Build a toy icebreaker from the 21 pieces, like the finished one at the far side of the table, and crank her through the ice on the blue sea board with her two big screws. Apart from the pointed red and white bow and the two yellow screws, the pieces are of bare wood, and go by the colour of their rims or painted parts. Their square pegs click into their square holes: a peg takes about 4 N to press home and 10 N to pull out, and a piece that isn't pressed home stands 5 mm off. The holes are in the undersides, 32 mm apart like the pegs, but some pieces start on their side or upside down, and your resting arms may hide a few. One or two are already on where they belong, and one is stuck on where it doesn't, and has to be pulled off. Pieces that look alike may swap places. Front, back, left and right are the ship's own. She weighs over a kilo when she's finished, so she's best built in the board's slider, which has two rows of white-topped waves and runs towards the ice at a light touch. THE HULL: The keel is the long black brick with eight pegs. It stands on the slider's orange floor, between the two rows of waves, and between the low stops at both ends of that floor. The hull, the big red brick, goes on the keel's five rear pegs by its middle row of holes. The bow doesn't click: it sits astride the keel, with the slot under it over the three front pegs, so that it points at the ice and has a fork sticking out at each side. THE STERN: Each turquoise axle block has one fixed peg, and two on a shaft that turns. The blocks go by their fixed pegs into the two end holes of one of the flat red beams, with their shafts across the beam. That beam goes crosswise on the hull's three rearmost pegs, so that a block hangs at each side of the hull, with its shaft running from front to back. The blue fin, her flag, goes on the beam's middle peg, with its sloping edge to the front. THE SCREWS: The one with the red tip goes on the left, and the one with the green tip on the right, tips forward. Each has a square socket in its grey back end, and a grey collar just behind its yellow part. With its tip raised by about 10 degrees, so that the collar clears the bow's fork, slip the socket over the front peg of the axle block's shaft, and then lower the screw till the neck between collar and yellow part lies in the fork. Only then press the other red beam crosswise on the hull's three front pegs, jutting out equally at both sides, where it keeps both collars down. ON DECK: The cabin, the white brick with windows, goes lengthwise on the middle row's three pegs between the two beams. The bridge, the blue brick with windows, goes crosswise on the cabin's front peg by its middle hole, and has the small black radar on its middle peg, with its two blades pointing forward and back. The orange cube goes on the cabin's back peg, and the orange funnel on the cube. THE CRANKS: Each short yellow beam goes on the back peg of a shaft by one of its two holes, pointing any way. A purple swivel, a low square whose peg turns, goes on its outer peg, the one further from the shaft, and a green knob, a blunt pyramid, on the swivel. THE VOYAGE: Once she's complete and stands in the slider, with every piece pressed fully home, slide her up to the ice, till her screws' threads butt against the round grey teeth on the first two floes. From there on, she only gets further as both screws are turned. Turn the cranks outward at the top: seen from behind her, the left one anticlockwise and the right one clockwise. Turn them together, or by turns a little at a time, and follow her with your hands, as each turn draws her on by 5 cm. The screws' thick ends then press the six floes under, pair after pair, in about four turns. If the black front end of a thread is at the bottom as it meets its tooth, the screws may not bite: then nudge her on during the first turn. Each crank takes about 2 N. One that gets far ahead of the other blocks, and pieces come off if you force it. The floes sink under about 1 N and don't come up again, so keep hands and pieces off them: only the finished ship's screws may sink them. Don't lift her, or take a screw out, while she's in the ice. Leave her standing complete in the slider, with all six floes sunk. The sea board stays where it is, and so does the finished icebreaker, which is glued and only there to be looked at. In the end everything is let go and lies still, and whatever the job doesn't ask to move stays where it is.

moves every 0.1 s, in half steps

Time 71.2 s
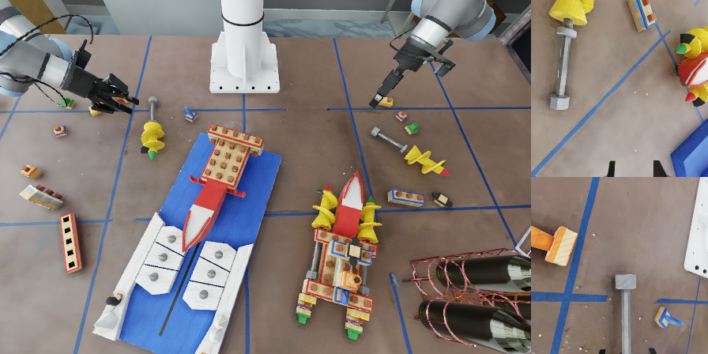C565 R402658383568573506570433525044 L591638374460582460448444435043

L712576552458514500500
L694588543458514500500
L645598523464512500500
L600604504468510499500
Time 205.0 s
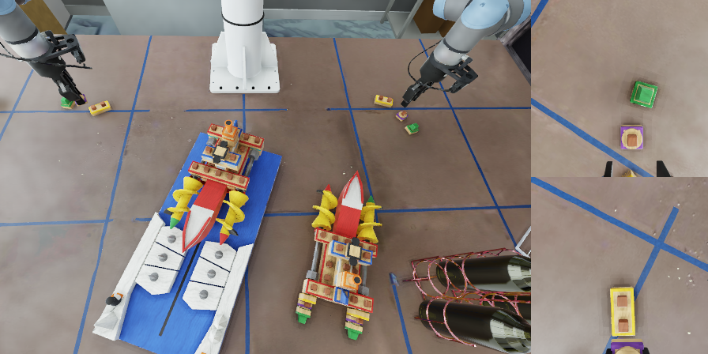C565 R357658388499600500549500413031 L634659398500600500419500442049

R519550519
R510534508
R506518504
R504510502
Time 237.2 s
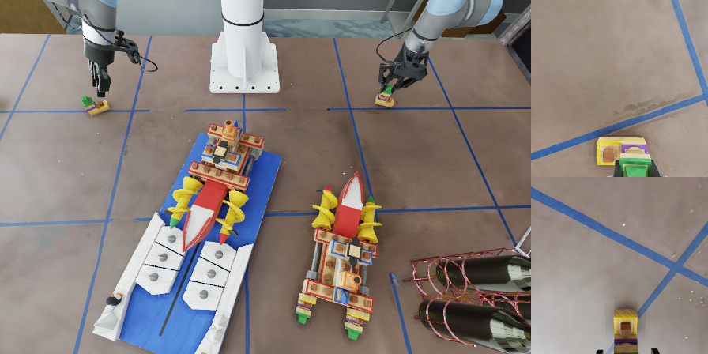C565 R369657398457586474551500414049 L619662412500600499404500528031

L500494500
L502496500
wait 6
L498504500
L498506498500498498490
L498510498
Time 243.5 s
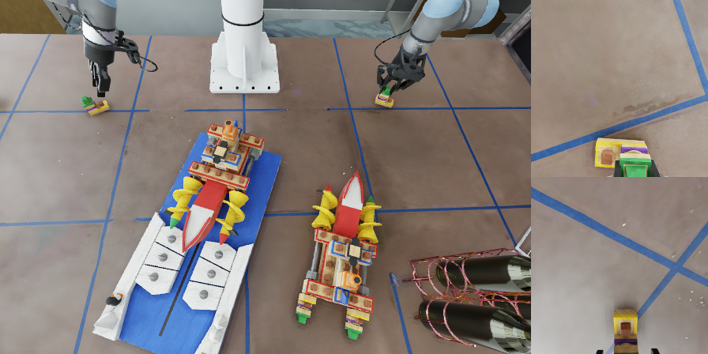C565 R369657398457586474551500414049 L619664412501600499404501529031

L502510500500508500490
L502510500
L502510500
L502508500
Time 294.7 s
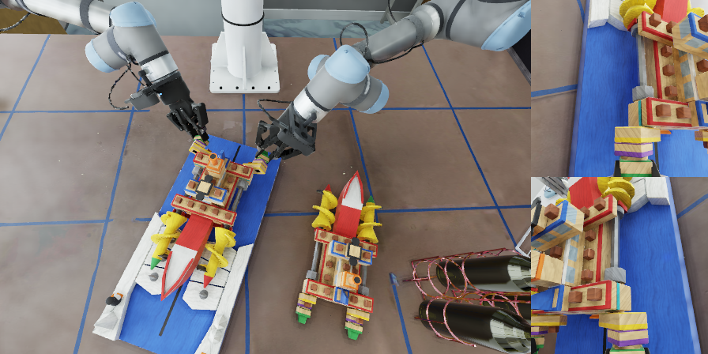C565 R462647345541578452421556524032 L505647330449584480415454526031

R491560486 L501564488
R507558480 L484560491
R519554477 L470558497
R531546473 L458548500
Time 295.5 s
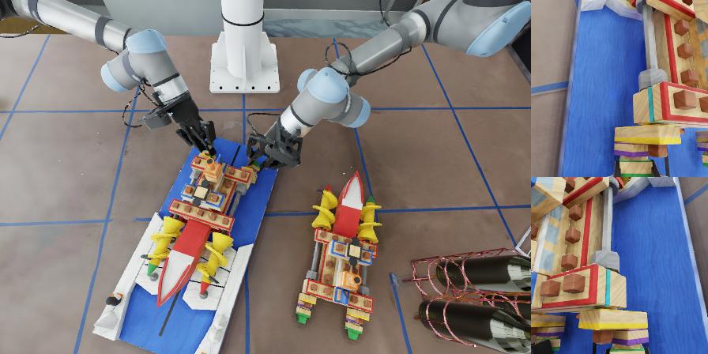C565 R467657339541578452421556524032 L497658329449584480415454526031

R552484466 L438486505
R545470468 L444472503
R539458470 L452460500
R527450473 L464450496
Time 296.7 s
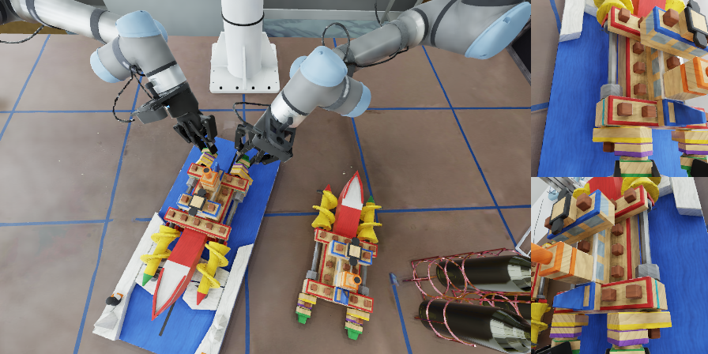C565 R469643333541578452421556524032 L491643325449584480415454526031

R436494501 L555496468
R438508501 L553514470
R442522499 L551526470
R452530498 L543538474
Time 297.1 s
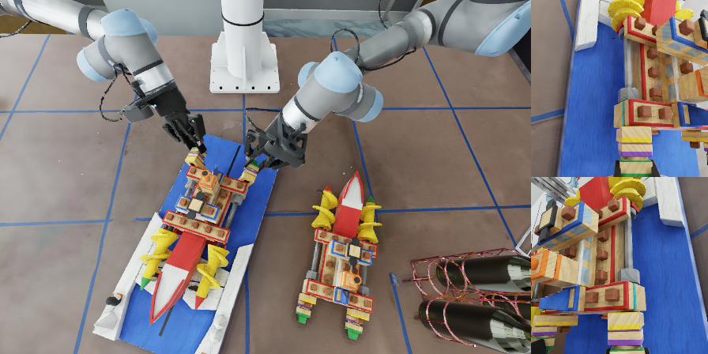C565 R461643333541578452421557524032 L498643321449584480415454526031

R460538496 L535544478
R472536495 L525542485
R482532495 L515536489
R488522495 L508526494
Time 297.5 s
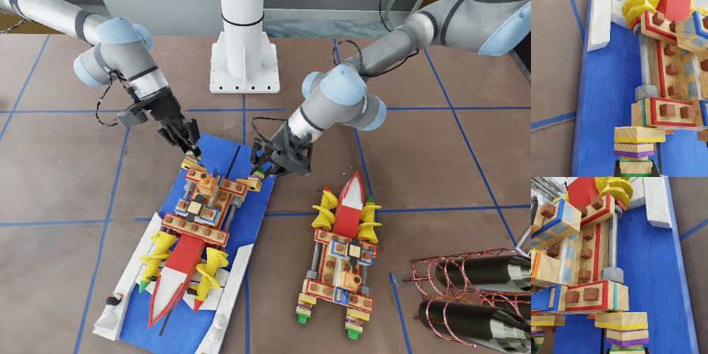C565 R458647333541578452421556524032 L501648318449584480415454526031

R494514496 L504518498
R496508498 L502510500
R498504498 L500506502
hold
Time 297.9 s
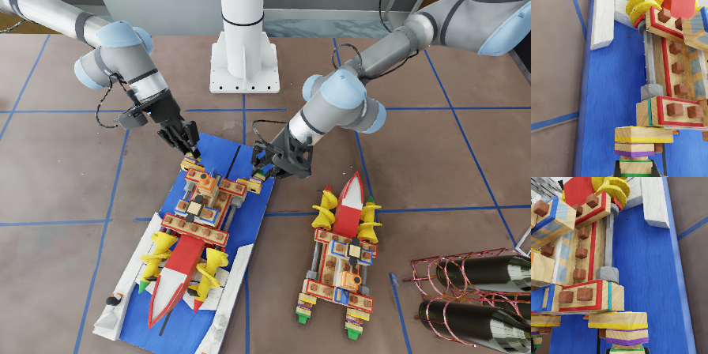C565 R457648333541578452421556524032 L502649318449584480415454526031

hold
hold
hold
hold
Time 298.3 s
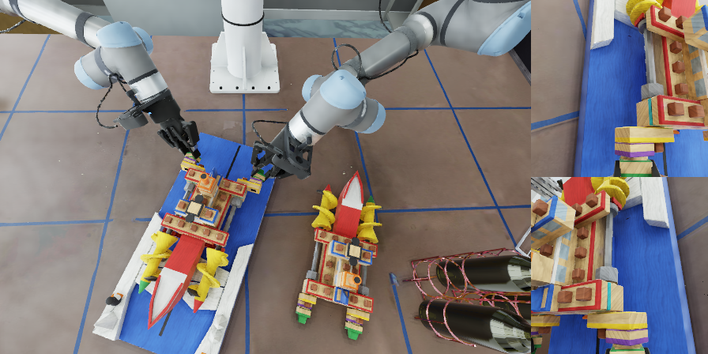C565 R457648333541578452421556524032 L502650318449584480415455526031

hold
hold
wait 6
R500504500 L502506498
R498510498 L502510496
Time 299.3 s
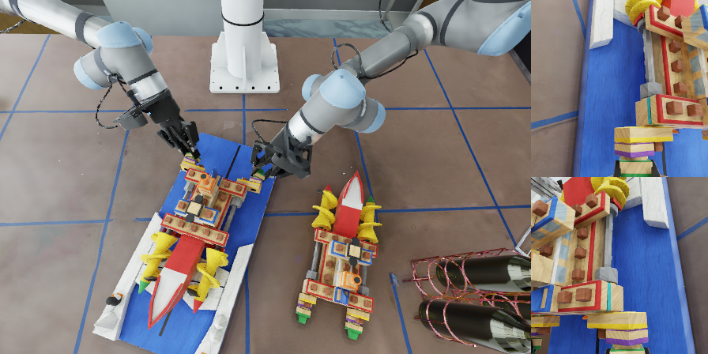C565 R457649333541578452421556524032 L501649318449584480415454526031

R500522496 L498522494
R500532492 L496534492
R509540486 L484542493
R517546483 L474548493
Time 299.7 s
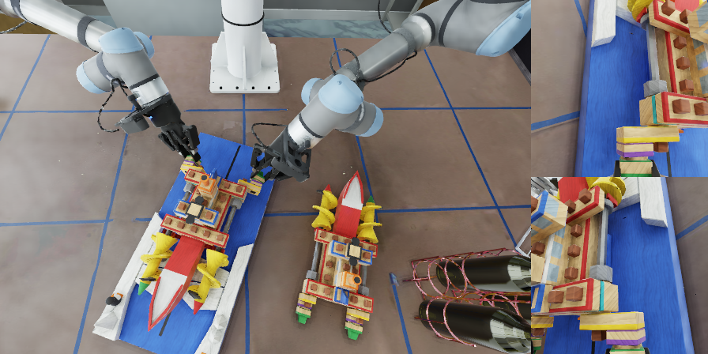C565 R457652331540578452421556524032 L501653318449584480415454526031

R529544479 L462544496
R537540476 L452540498
R545528472 L444528499
R551518468 L438518501
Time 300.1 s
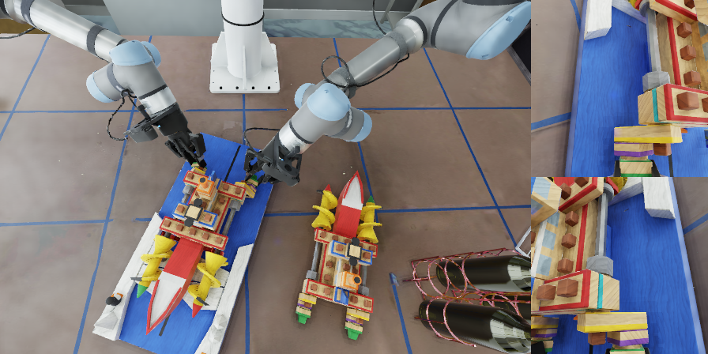C565 R461657329540578452421556524032 L496658317449584480415455526031

R553502468 L436502501
R553490468 L436490501
R547476470 L442474499
R541466472 L448464498
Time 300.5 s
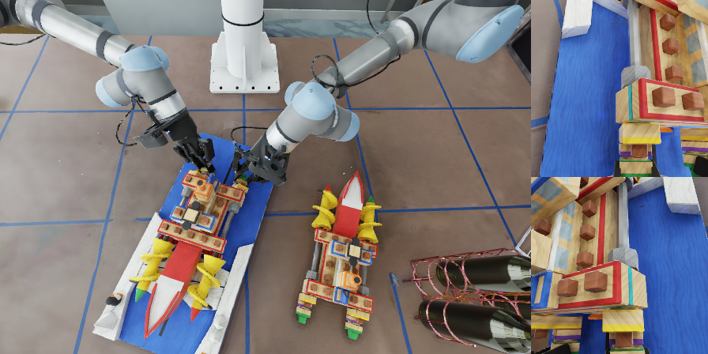C565 R467656325541578452421556524032 L489657318449584480415455526031

R531456475 L458452494
R521448477 L468444493
R509440482 L483438487
R497436486 L495436482
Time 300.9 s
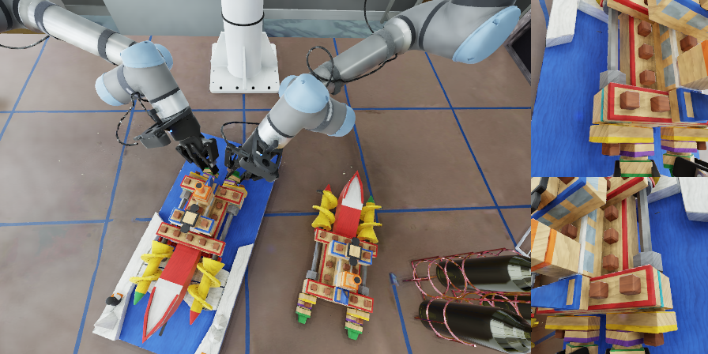C565 R470650322540578452421556524032 L485651317449584480415455526031

R480440489 L509438476
R470444495 L521442473
R456454498 L533452469
R448462502 L544462466
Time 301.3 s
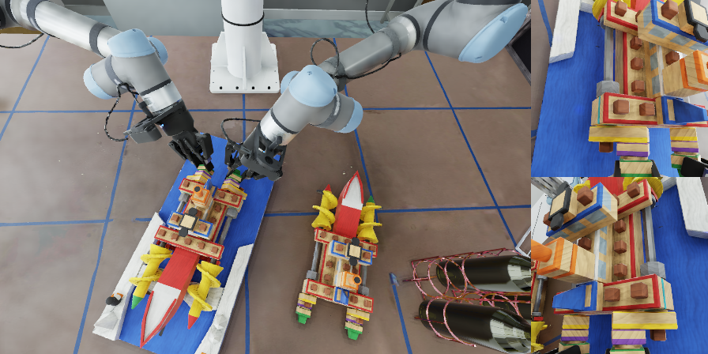C565 R468644321541578452421556524032 L486645315449584480415454526031

R442478503 L552478464
R436490503 L556490464
R438506503 L556506464
R438518503 L554520464
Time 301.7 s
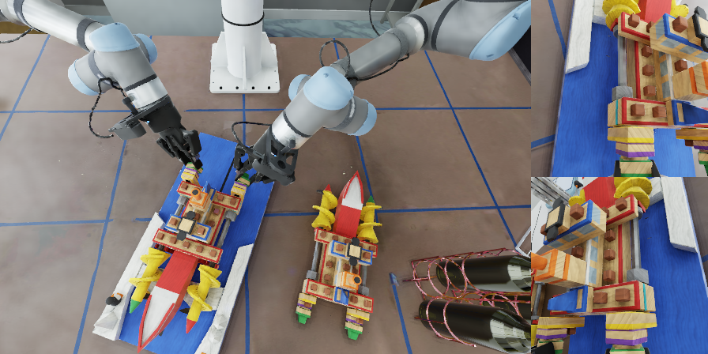C565 R460642321541578452421556524032 L492642311449584480415454527031

R446532502 L546534466
R452544500 L539546470
R464554496 L527554473
R474562493 L517560477
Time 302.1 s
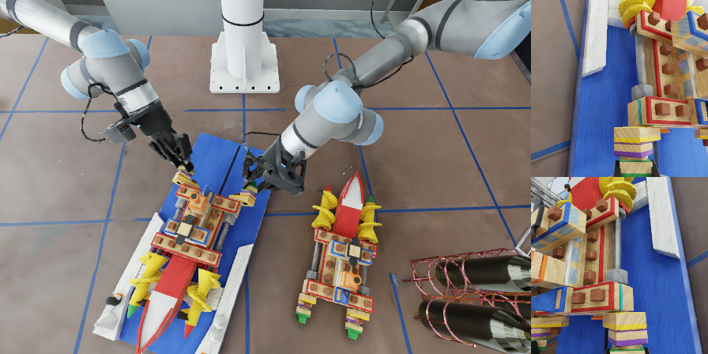C565 R454646321541578452421556524032 L497647307449584480415454526031

R490564490 L501562482
R505562486 L487560485
R519556483 L472556491
R531550479 L462550494
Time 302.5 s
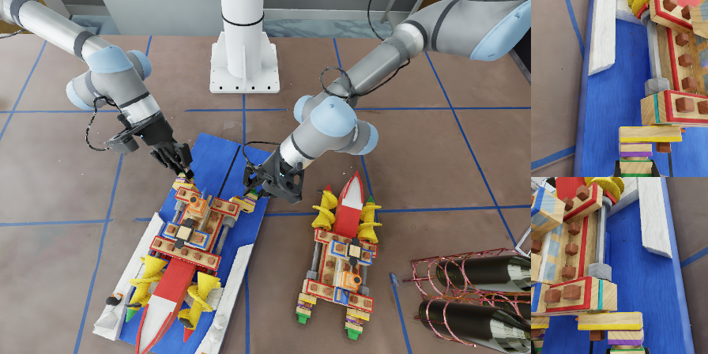C565 R454653319540578452421556524032 L496654306449584480415454526031

R541538476 L450538498
R549530472 L442528501
R555514470 L438514503
R557502471 L436502503
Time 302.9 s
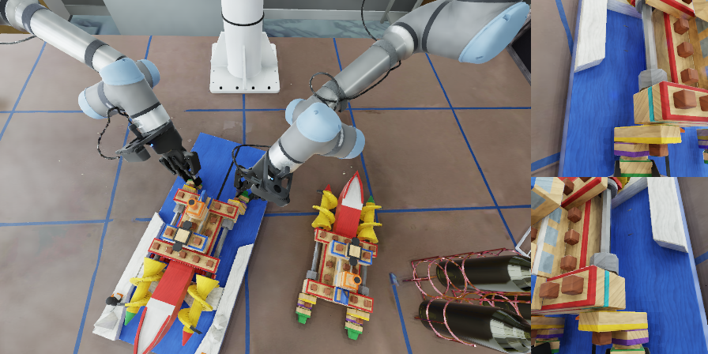C565 R458657316540578452421556524032 L491658306449584480415455526031

R551486470 L438486501
R547474470 L442474499
R539462474 L450460496
R531452475 L458452494
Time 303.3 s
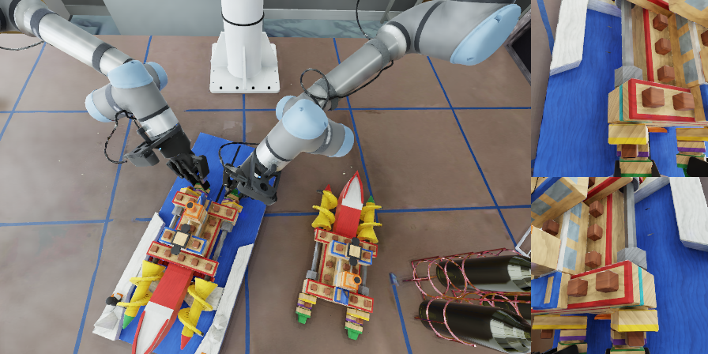C565 R465655312540578452421556524032 L483656306449584480415455526031

R517446479 L472442491
R507438482 L483436487
R493438488 L499436480
R478440491 L513438475
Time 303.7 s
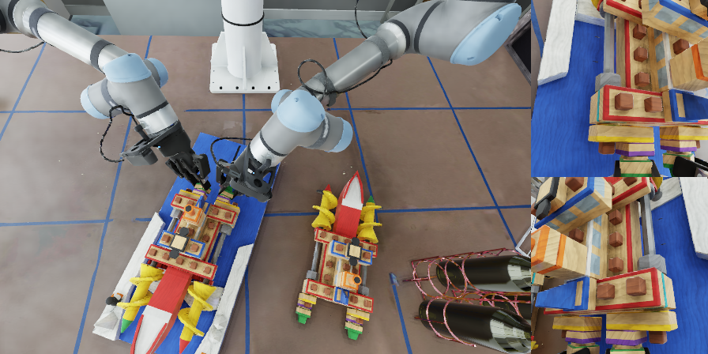C565 R466649310540578452421556524032 L481650305449584481415454526031

R470450495 L523448473
R462460498 L529458471
R464472500 L531472475
R466482502 L531482477
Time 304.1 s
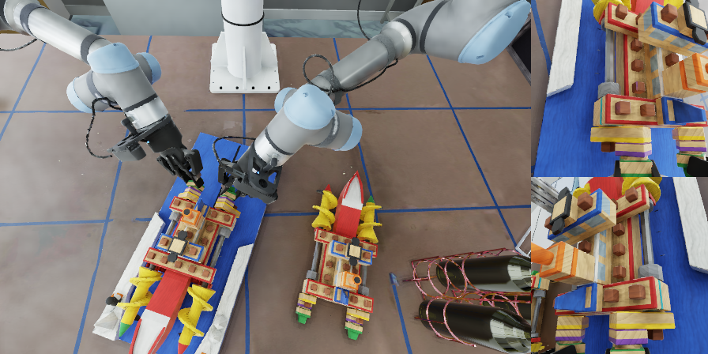C565 R463643309541578452421556524032 L483644303449584480415454527031

R476490503 L523490483
R484494501 L517494489
R490496502 L510498492
R494498502 L508498494
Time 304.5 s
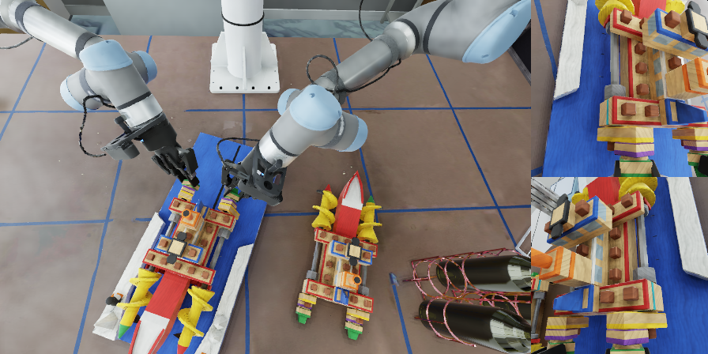C565 R460642309541578452421556524032 L485643301449584480415454527031

L506500494
L506500494
L504500496
L504500496
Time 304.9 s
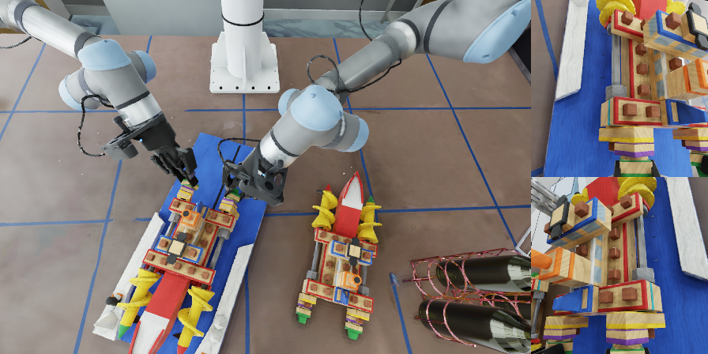C565 R459641309541578452421556524032 L486642301449584480415454526031

hold
hold
hold
hold
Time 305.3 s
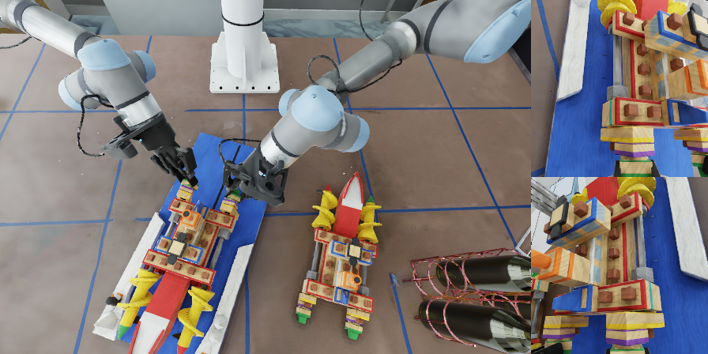C565 R459641309541578452421556524032 L486642300449584480415455526031

hold
hold
R502500500500500500516 L500500500500500500516
R500500500500500500516 L500502500500500500516
R494488508500500500516 L508488502500500500516
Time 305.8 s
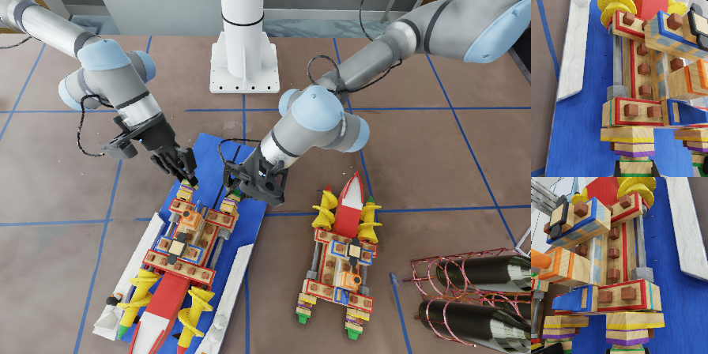C565 R459641309541578452421556524032 L486643300449584480415455526032

R487476515500500500516 L516476505500500500516
R479450527500500500515 L528448511500500500515
R472428535 L533420516
R476408547 L537400530
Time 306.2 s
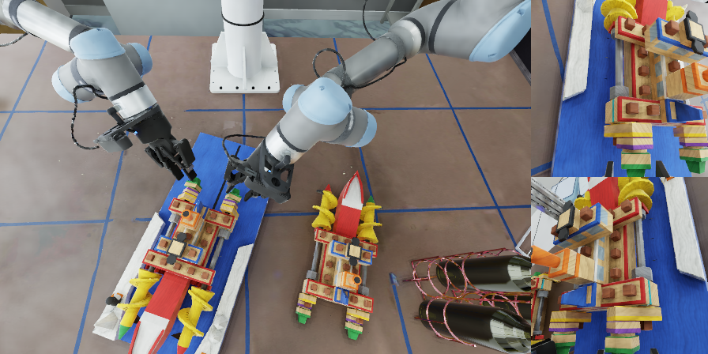C565 R458636312541578452421556524048 L489638301449584480415455526047

R479394557 L540386542
R491404568 L537396558
R499418576 L537412568
R503438570 L531430563
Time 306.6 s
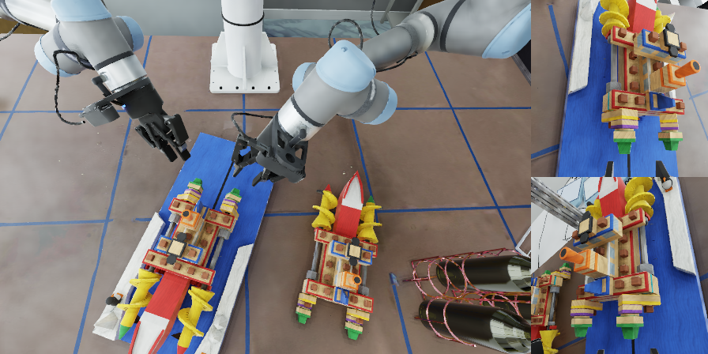C565 R456626318541578452421556524048 L493627306449584480415455526047

R505452560 L526446555
R502468542 L516462539
R503480526 L509476524
R501488514 L503486516
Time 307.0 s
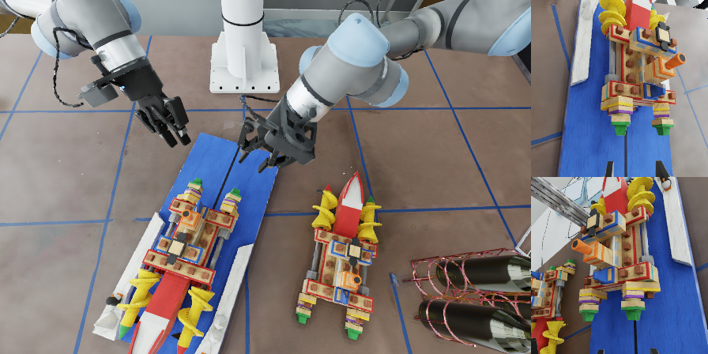C565 R457620325541578452421556524048 L497621312449584480415455526047

R500494508 L500492510
R500498504 L498496506
L496498504
L496498504
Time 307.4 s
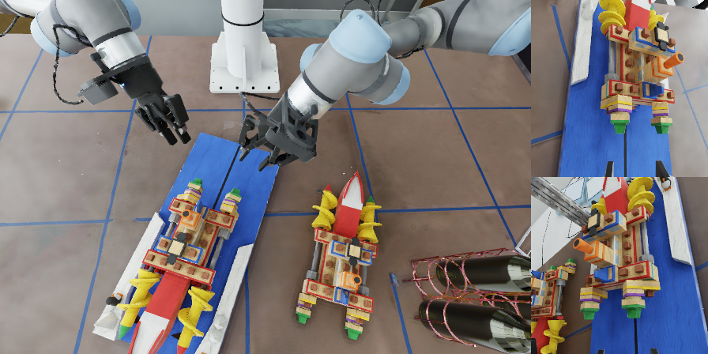C565 R457620326541578452421556524048 L497620313449584480415455526047

L496500504
hold
hold
hold
hold
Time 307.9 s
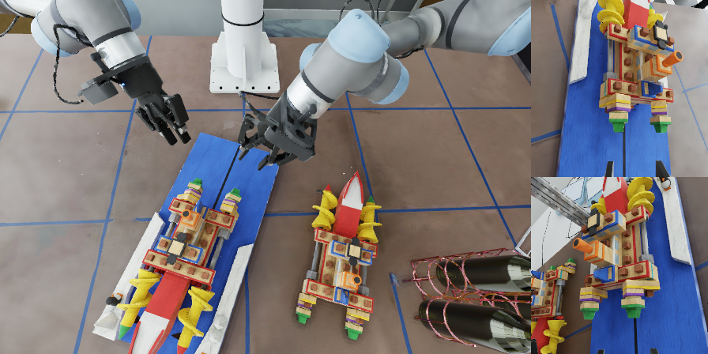C565 R457620326541578452421556524048 L496620313449584480415455526047

hold
hold
hold
hold
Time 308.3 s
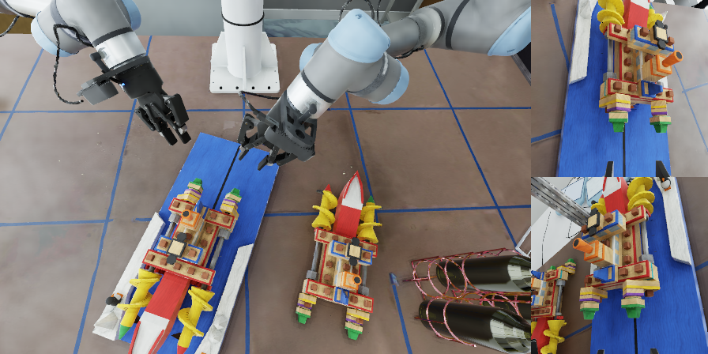C565 R457620326541578452421556524048 L496620313449584480415455526047

hold
hold
hold
hold
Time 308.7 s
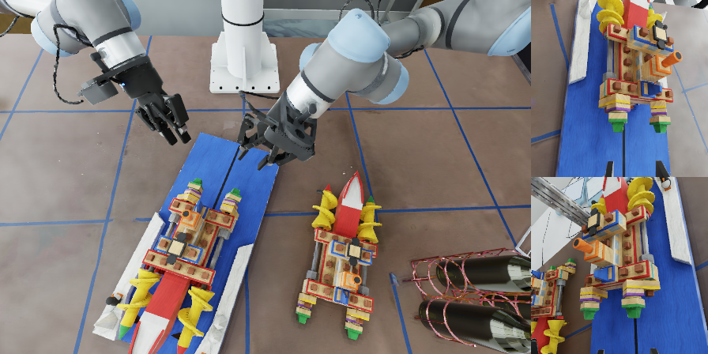C565 R457620326541578452421556524048 L496620313449584480415455526047

hold
hold
hold
hold
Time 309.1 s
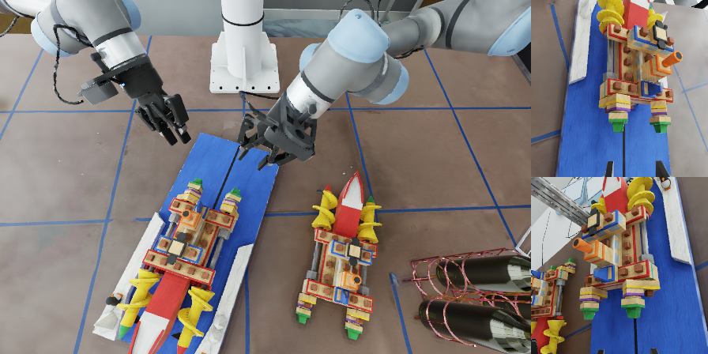C565 R457620326541578452421556524048 L496620313449584480415455526047

done
